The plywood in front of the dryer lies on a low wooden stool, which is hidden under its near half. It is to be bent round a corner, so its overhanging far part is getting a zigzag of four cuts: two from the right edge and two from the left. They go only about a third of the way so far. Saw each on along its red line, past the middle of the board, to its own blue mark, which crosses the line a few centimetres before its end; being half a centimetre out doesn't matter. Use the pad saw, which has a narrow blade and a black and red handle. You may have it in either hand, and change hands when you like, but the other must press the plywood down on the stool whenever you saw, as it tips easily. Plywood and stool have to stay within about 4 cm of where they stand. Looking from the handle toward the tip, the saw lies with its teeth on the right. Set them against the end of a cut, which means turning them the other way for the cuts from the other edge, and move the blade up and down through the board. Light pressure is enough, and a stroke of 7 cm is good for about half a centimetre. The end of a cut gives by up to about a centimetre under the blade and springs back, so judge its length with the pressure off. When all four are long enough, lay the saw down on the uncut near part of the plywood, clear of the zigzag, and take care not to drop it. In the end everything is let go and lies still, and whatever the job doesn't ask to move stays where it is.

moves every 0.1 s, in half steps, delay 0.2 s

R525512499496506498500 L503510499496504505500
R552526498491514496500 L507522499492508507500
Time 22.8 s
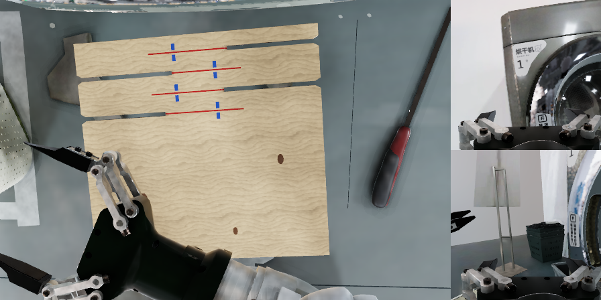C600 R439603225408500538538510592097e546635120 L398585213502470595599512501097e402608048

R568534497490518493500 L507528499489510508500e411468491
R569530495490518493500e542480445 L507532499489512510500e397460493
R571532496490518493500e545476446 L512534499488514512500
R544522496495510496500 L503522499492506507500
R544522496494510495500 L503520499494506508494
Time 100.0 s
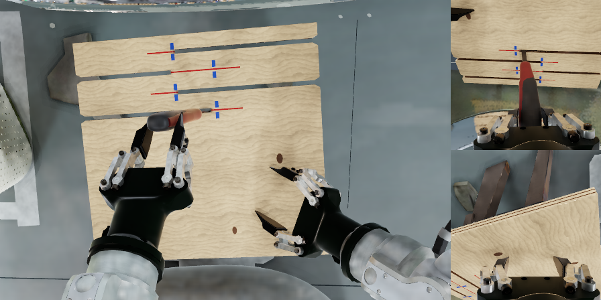C600 R490682210437575521467498405064e586554174 L462648240504578563401511493031e379549195

R512512497 L469384496
R512512497 L449392496
R512512497 L462436495e457452464
R512512497 L492474498e490474489
R512512497
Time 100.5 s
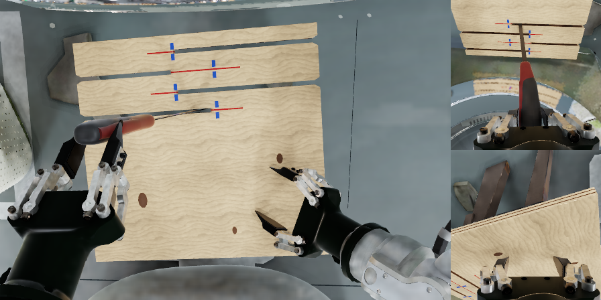C600 R490682210437575521467498405064e586554174 L454620240505578563401512493031e366536187

R512512497
R512512497
R512512497
R511512496
R511512496
R512512497 L515526501
R512512497 L530552501
R512512497 L536570499499500497490
R511512496 L521544503
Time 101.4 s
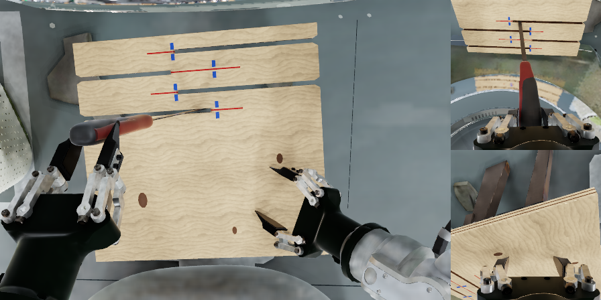C600 R490682210437575521467498405064e586554174 L456621240505577564401512494031e367534187

R511512496 L513548502e528510515
R512512497 L515560505e533520518
R512512497 L519574502
R512512497 L512554503
R511512496 L510554502
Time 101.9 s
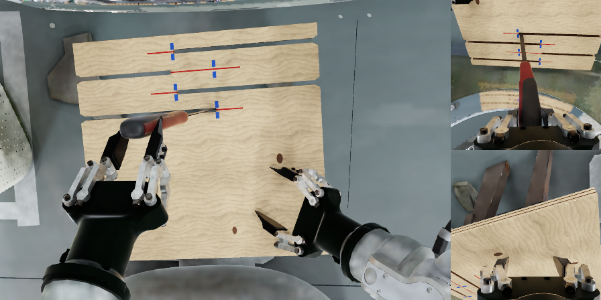C600 R490682210437575521467498405064e586554174 L462636240506577563401513494031e375540193

R511512496 L509562504
R512512497 L511578501
R512512497 L508554502e507558503
R511512496 L493476501e476514491
R511512496 L482408500
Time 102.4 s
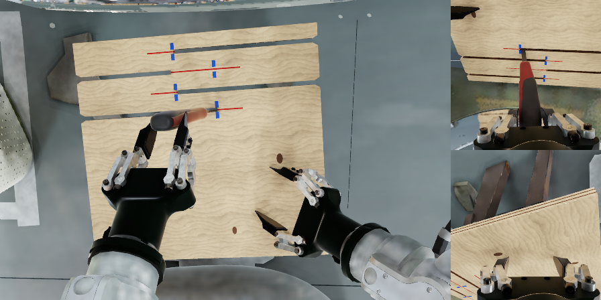C600 R490682210437575521467498405064e586554174 L465651240506577563401513494031e380548196

R512512497 L485372504
R512512497 L487376500
R511512496 L465386499
R511512496 L446394497
R512512497 L460438496
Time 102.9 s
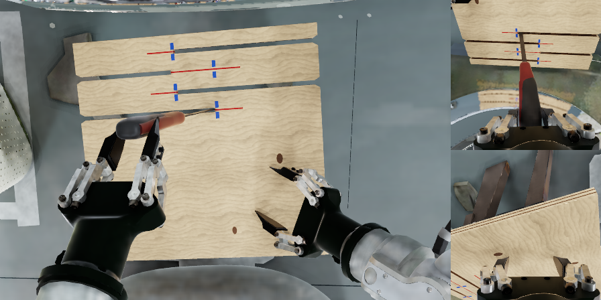C600 R490682210437575521467498405064e586554174 L460629240506578563401513494031e372541191

R512512497 L489476499e488478488
R511512496 Le503488499
R511512496
R512512497
R512512497
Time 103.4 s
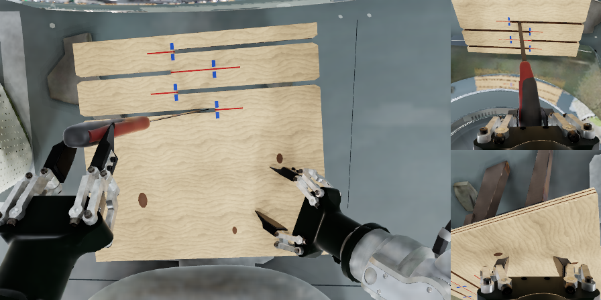C600 R490682210437575521467498405064e586554174 L454619240506577563401513494031e363534185

R511512496
R511512496
R511512496 L478516499
R511512496 L458532496
R512512497 L437546492
R512512497 L440546491
R511512496 L440546491e458510467
R511512496 L440546491e459512465
